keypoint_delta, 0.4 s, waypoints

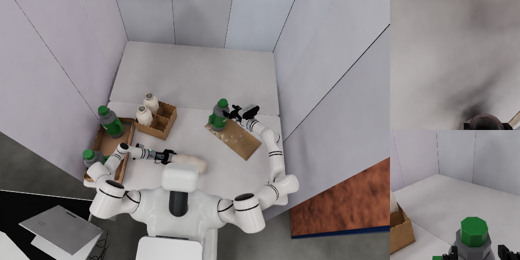R 214 1072 679, -48 47 74, 84 1 54, 62. L -103 1313 480, 77 63 11, 26 -47 84, 51. Camera 1354, 2 89 46, 100 -2 0

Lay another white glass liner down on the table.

R499499499498502499506500503 L505502498506490508502500486
